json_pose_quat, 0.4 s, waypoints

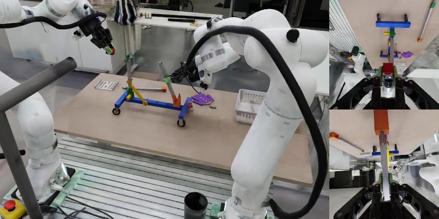R 422 4 199, 1 85 -53, -100 1 0, 15. L 402 269 318, 0 -56 -83, 100 0 0, 23. Camera -731 -326 829, 80 24 -55, 29 -96 0
{"right": {"position": [0.422, 0.004, 0.199], "rotation": [0.345, -0.617, 0.621, 0.340], "gripper": 0.015}, "left": {"position": [0.402, 0.269, 0.318], "rotation": [0.206, 0.677, 0.675, -0.209], "gripper": 0.023}}

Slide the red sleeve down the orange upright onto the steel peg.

{"right": {"position": [0.420, -0.018, 0.204], "rotation": [0.401, -0.582, 0.587, 0.394], "gripper": 0.000}, "left": {"rotation": [0.206, 0.677, 0.676, -0.208], "gripper": 0.000}}
